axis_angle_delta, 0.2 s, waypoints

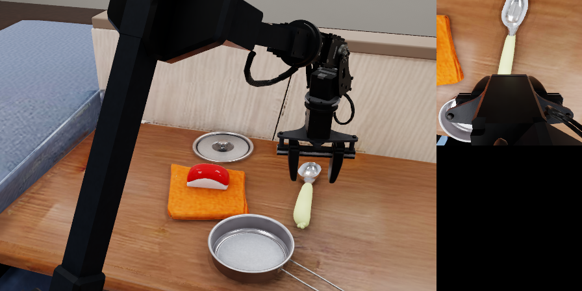R 365 -136 69, -2 0 -100, 21 -98 -1, 44. Camera -180 -172 419, 83 26 -50, 30 -95 0

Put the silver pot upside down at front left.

position: -2.9 -0.6 0.3; rotation: 0.01 -0.01 1.00 9.5; gripper: 4.4
